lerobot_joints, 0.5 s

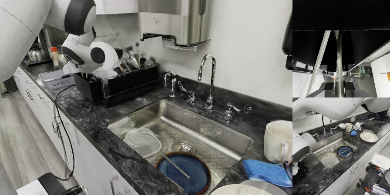R joints 9 47 42 -94 92 162 89, 539 545 330, 15 90 -41, -99 17 1, 13. Camera 48 -389 617, 66 61 -43, 66 -75 -4
{"j1.pos": 9.5, "j2.pos": 46.9, "j3.pos": 41.8, "j4.pos": -94.3, "j5.pos": 91.5, "j6.pos": 162.1, "j7.pos": 89.2, "grip.pos": 17}

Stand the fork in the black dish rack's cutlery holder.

{"j1.pos": 9.8, "j2.pos": 47.4, "j3.pos": 41.4, "j4.pos": -94.2, "j5.pos": 91.3, "j6.pos": 162.1, "j7.pos": 89.2, "grip.pos": 12}
